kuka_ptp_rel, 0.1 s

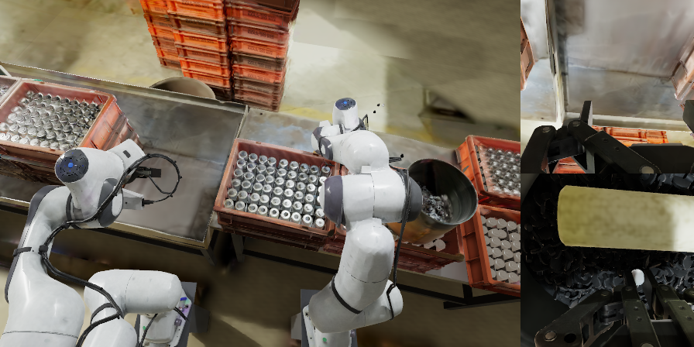R joints 15 24 -20 -111 -9 136 101, 625 -383 135, 2 -24 -97, 99 -14 5, 14. L joints 1 -62 8 -161 4 126 4, 347 352 388, 46 -1 -89, 1 100 -1, 88. Camera -84 -37 1192, 49 1 -87, 6 -100 1

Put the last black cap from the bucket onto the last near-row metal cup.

R: GRIP(0.2)
